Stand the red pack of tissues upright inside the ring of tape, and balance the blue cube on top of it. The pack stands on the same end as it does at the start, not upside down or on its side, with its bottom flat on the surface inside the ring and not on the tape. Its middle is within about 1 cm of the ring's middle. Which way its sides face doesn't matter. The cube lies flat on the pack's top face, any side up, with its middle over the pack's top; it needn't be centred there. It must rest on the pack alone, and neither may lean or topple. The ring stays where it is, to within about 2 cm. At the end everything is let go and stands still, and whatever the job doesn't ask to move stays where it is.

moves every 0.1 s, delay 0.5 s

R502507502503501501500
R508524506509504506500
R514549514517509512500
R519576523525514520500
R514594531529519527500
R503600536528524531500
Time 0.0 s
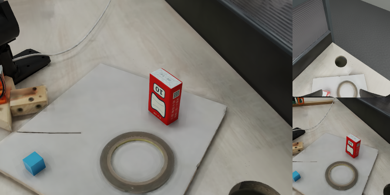C540 R503520325565564458447498416074

R492593537523526532500
R484578533517524529500
R481555524511520523500
R481532513505514515500
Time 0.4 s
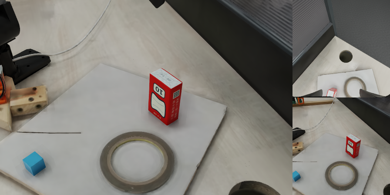C540 R510532329556574464442505419074

R484517506502509510500
R486513503501506508500
R487512503501504507500
R487512504501502507500
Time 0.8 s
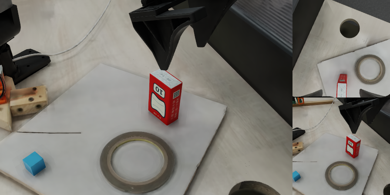C540 R513557340527593475427504432074

R487512504502502507500
R489511504502501507500
R492508503501501505500
R496506501
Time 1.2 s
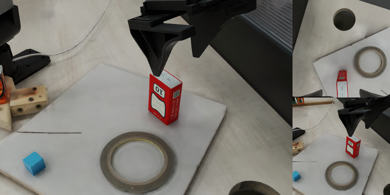C540 R512560341521595475421501439074

R498503501
hold
hold
hold
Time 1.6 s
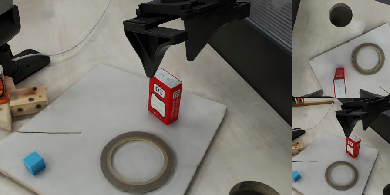C540 R510562342516596476420498440074

R502508501500498499480
R502515502500497499480
R503518503500497499490
R506515502500497498509
R510511500499497496500
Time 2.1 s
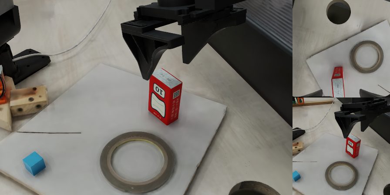C540 R508563342514596476420497440074

R510509499499497495500
R509508499499497496500
R509507499499497496500
R510507500499496496500
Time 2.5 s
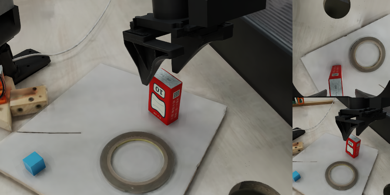C540 R506568344511597477420495440055

R509506500499496496500
R508504499500497497500
R507501498500497497500
R507499498500498497500
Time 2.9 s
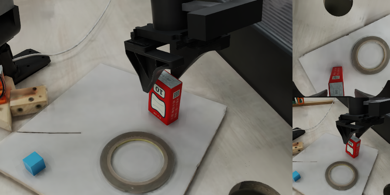C540 R507571344512597477421495439054

R507499498500498497500
R506499499500498497500
R506499499500498497500
R505499499
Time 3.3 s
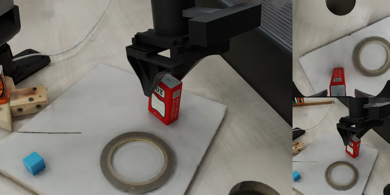C540 R507573344513596477422495438054

R503499500
R502499500
hold
hold
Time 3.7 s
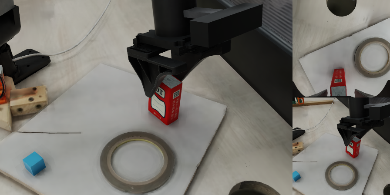C540 R508573344514596476422496438054

hold
R500499500500500500460
R500499500500500500460
R500499500500500500468
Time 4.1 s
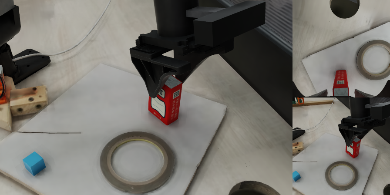C540 R509573344516596477423497436054

R500499500500500500486
R500499500500500500488
R500499500500500500489
R500499500500500500489
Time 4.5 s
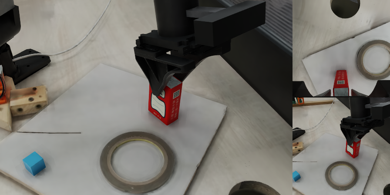C540 R509573344516596477423498436032

R499485497500498500490
R497471495500496500490
R493468482500494500490
R488470469499494499490
R482478467499494500490
R479486466500493500490
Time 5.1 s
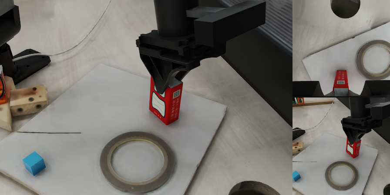C540 R509573344516596477423497436020

R482490466500491499490
R486492467499491498490
R488495469498491498490
R493498474498491497490
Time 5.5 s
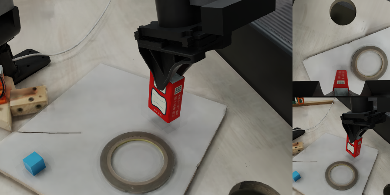C540 R507567338516596478425497433020

R496501478498491497490
R499502483499493497490
R499506487499494498490
R500509491500495499490
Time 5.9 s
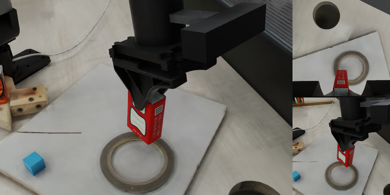C540 R500567327515597480428497430020

R500510494500496499490
R499512496
R500512498
R500513498
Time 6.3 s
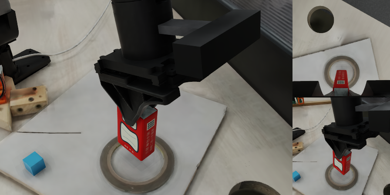C540 R498567320518596480433497426021

R501510498
R501510498
R501511498
R500510498
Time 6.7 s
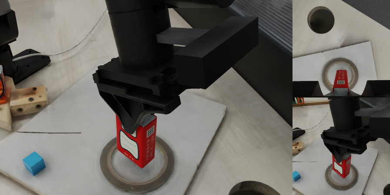C540 R497569319520596481436498423021

R500508498
R500505498
R500504498
R500504498
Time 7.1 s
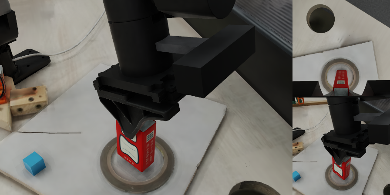C540 R497571319520596481436498423021

R500504498
R499504499
R499503499
hold
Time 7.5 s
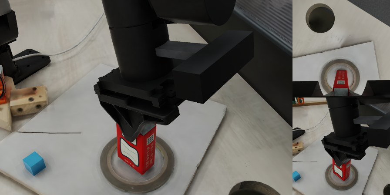C540 R497572319520596481436498423021

hold
hold
hold
R500500500500500500521
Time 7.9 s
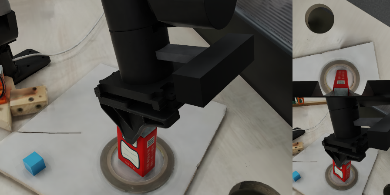C540 R498573319520596481436498423021

R500500500500500500521
R500500500500500500517
hold
hold
hold
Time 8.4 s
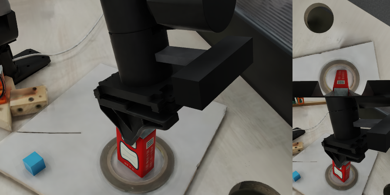C540 R497573318520596481436498423022

hold
R500484500500500501511
R500468500500500501511
R500447500500500500507
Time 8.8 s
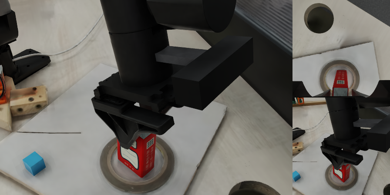C540 R497573318520596481436498423042

R500434500
R482445506
R464460513502500503500
R457476517503500504500
R455490514502500504492
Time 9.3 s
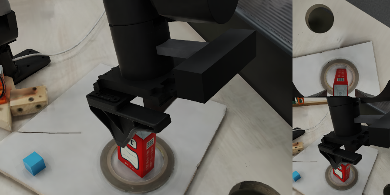C540 R498569318520596481436498423055

R456503510502499502492
R456511506
R460514501
R467514496498497498500
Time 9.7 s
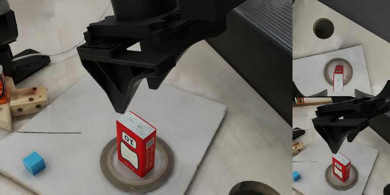C540 R496554317522595479436498424054

R472514494496496497500
R475518492496496496500
R478520491495496496500
R481520491495497496500
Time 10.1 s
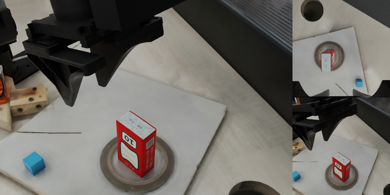C540 R481557320517597483434499425046

R489512491495497496500
R495509490494497496500
R498507490494497495500
R498508493495497496500
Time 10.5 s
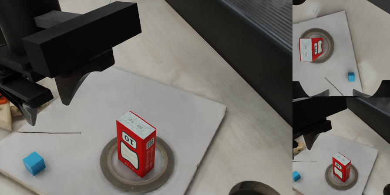C540 R469565319516598485434499425046

R497507494496498497500
R499504494495498497500
R500503494496499497500
R501503495496499497500
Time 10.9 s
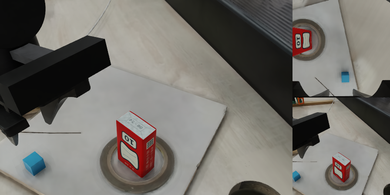C540 R463572318517597485435500424046

R501503496496499498500
R501504497497499498500
R501503497497500498500
R502500497497500498500
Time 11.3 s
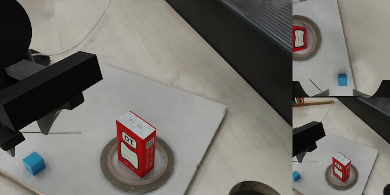C540 R461576317518597484436500423046

R502498497
R502497498
R502497498
R501497499
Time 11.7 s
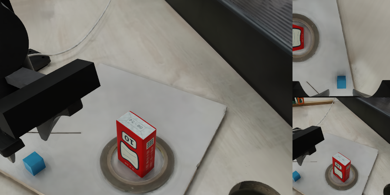C540 R461578317519597484436499423046

R501497499
R501497500
R501497500
R501498500
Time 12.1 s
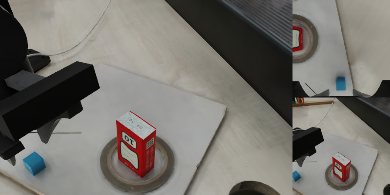C540 R461579317520596483436499423046

hold
hold
hold
R501505500
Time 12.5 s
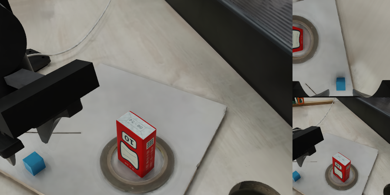C540 R461579316520596481436499423046

R501509499
R501512499
R501513498
R502513498
R502514498
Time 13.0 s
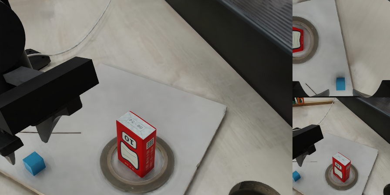C540 R461578316521596481436498423046

R502514498
R502512498
R501509499
R501506499
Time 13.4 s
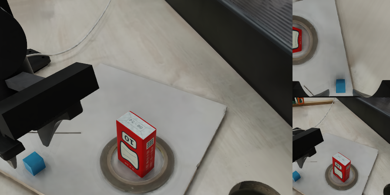C540 R461581316521596480436498423046

R501505500
R500505501
R500505501
R500504502
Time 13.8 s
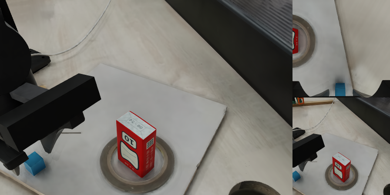C540 R462583316521596480436498423046

R500503501
hold
hold
hold
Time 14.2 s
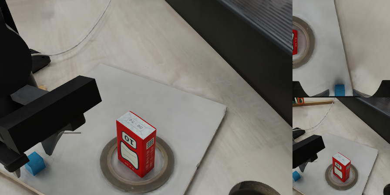C540 R462584315521596480436498423046

hold
R500500500500500500460
R500500500500500500460
R500500500500500500473
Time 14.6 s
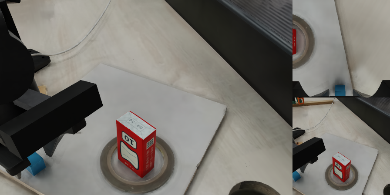C540 R462585315521596481436498423046

R500500500500500500490
R500500500500500500490
R500500500500500500490
R500483500
R500465500
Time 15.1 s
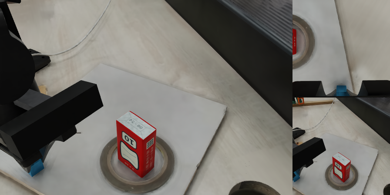C540 R462585315521596481436499423017

R508445501
R517430500
R526440504
R529457510
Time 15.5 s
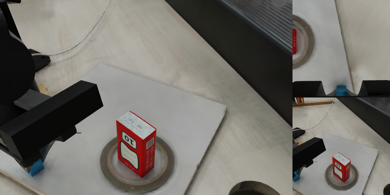C540 R462585316521596481436499423017

R528473515504502504490
R516485512505503505490
R519489508503504504490
R524490506502504503490
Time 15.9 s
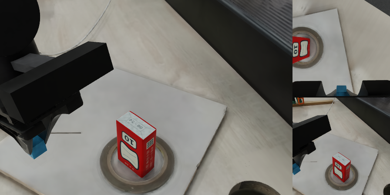C540 R467571314523595480437498422017

R533488504500504502490
R527489503500503501490
R523492502499504501490
R519494501500504501490
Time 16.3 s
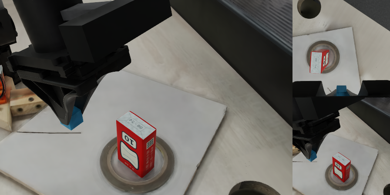C540 R478562316524595481439500421017

R520495499499503502490
R519495500
R514498500
R509499499
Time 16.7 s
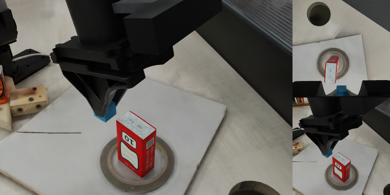C540 R489561318522596483439500421017

R506500498
R504501496
R504501495
R503502494
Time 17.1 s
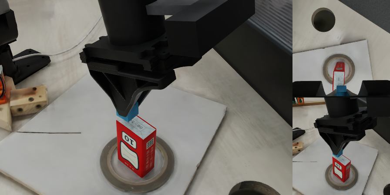C540 R496562319521596483438499421017

R502504495
R501507496
R499506497
R499504497
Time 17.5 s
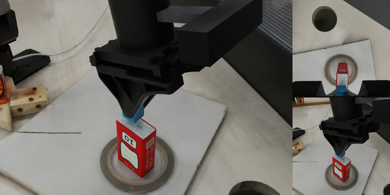C540 R497563320520597483437499422017

R500502497
R500501497
R499501498
R499501498
